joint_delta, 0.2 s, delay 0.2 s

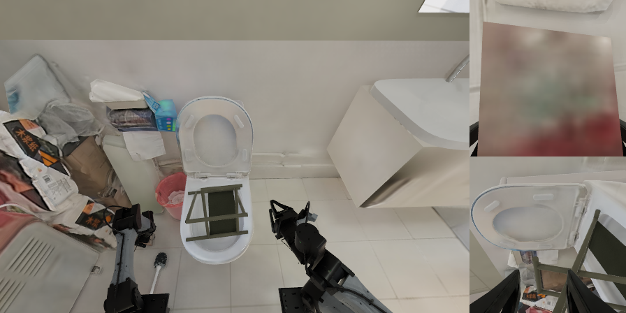R joints 38 32 27 -7 17 98, 249 -182 636, 92 33 -21, -22 0 -97, 45. L joints 19 187 103 9 -31 -60, 380 527 33, 6 56 -83, 99 -13 -1, 98. Camera -57 -24 1250, 67 -4 -74, -4 -100 1

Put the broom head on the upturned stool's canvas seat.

R500500500500500500501 L500500500500502500495
